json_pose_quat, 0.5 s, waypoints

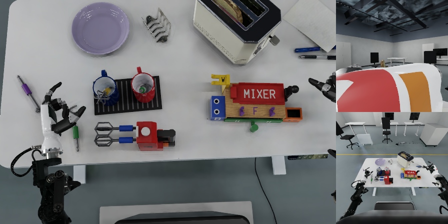R 509 -396 237, 73 59 34, 64 -77 -2, 98, tips -54 75 198, -54 190 206, -55 106 159, -75 108 152, -96 111 146. L 469 295 165, 67 -58 46, 72 65 -24, 102, tips 30 76 184, 30 207 192, 42 129 142, 58 138 132, 77 146 123. Camera 166 35 1075, 26 -1 -97, -3 -100 0
{"right": {"position": [0.509, -0.396, 0.237], "rotation": [0.282, -0.544, -0.186, -0.768], "gripper": 0.098, "thumb": [-0.054, 0.075, 0.198], "index": [-0.054, 0.190, 0.206], "middle": [-0.055, 0.106, 0.159], "ring": [-0.075, 0.108, 0.152], "little": [-0.096, 0.111, 0.146]}, "left": {"position": [0.469, 0.295, 0.165], "rotation": [0.751, 0.111, 0.509, -0.405], "gripper": 0.102, "thumb": [0.030, 0.076, 0.184], "index": [0.030, 0.207, 0.192], "middle": [0.042, 0.129, 0.142], "ring": [0.058, 0.138, 0.132], "little": [0.077, 0.146, 0.123]}}

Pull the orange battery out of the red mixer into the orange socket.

{"left": {"position": [0.451, 0.265, 0.175], "rotation": [0.704, 0.231, 0.543, -0.395], "gripper": 0.075, "thumb": [0.032, 0.089, 0.188], "index": [0.035, 0.194, 0.196]}}
